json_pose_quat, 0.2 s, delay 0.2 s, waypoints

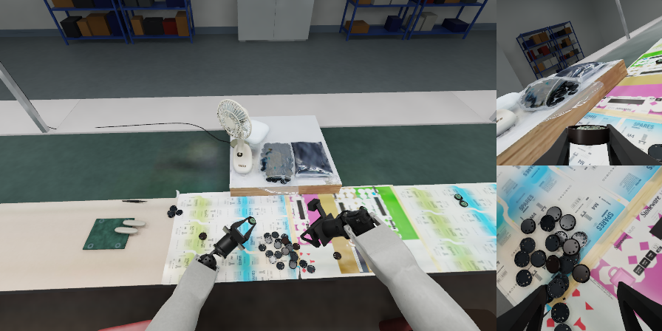R 587 -151 114, 31 53 -79, 68 -71 -21, 61. L 629 51 112, 69 -71 11, -64 -68 -37, 29. Base. Camera 158 62 900, 69 0 -72, 0 -100 0
{"right": {"position": [0.587, -0.151, 0.114], "rotation": [0.206, -0.890, -0.323, -0.248], "gripper": 0.061}, "left": {"position": [0.629, 0.051, 0.112], "rotation": [0.155, 0.554, -0.372, 0.729], "gripper": 0.029}, "base": [0.000, 0.000, 0.000]}

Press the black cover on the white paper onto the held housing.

{"right": {"position": [0.572, -0.207, 0.100], "rotation": [0.177, -0.899, -0.317, -0.244]}, "left": {"position": [0.627, 0.047, 0.112], "rotation": [0.155, 0.553, -0.372, 0.729], "gripper": 0.021}}
